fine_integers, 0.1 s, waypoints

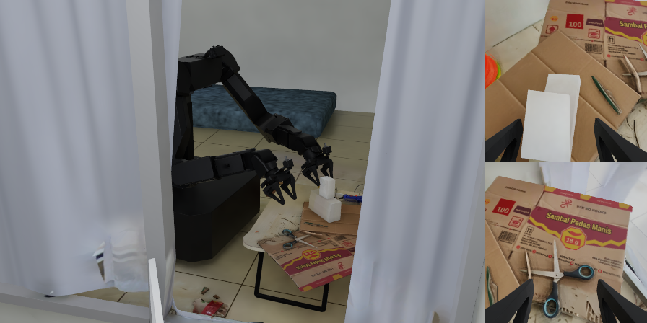R 636 -295 160, 69 -27 -67, -37 -93 0, 57. L 693 -48 143, 60 -37 -71, -52 -85 1, 64. Base. Camera 1122 -1673 827, -40 85 -34, 90 43 0
63611,-29467,15955,26922,-5130,11928,5673,69343,-4848,14289,26203,-7341,10780,6361,0,0,0

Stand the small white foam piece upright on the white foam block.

63654,-29515,15889,26895,-5204,12059,5810,67175,-2811,15890,25685,-7171,11867,6404,0,0,-6
